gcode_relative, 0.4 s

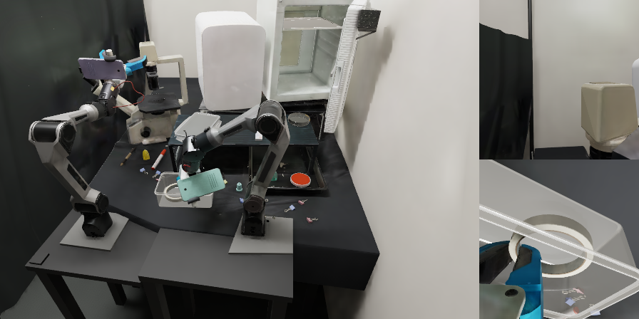R 152 -18 29, 36 23 -90, -52 86 1, 9. L 517 261 421, 92 -5 39, -4 -100 -2, 135. Camera -714 -240 786, 81 2 -58, 3 -100 1

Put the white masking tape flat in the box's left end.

T1 G91 G1 X-0.2 Y0.4 Z0.2 A0.0 B0.0 C0.0 S0.0
